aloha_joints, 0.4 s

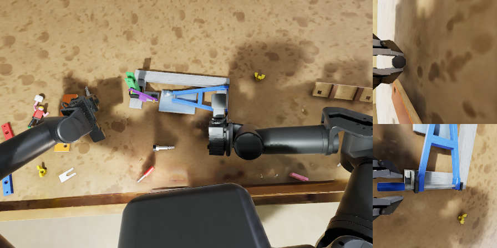R joints 118 -133 -77 -120 -114 -5 -88, 389 -176 44, 45 -31 -83, -20 -95 25, 36. L joints -72 54 -109 -87 -66 3 -42, 564 351 21, 65 20 -73, -28 96 1, 24. Camera 146 -2 848, 30 -4 -95, -11 -99 0
[-1.253, 0.943, -1.907, -1.518, -1.155, 0.045, -0.729, 0.22, 2.064, -2.322, -1.352, -2.087, -1.991, -0.084, -1.537, 0.34]

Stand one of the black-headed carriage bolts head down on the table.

[-1.253, 0.943, -1.907, -1.518, -1.155, 0.045, -0.729, 0.09, 1.924, -2.340, -1.215, -2.175, -2.054, -0.199, -1.571, 0.34]
